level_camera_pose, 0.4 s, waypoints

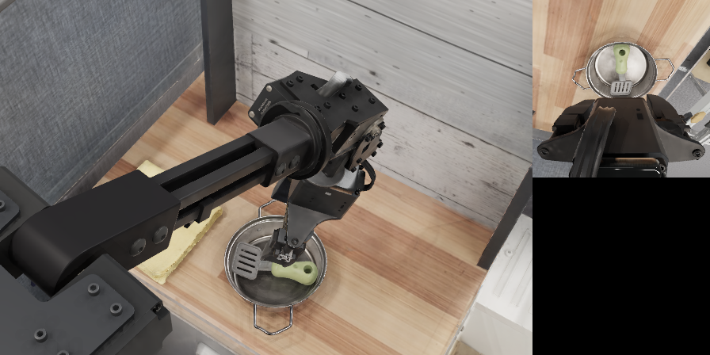R 14 516 311, -27 96 6, -18 1 -98, 51. Camera 615, 0 82 57, 100 0 0
R504629328473596506482501402051

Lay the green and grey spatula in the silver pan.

done
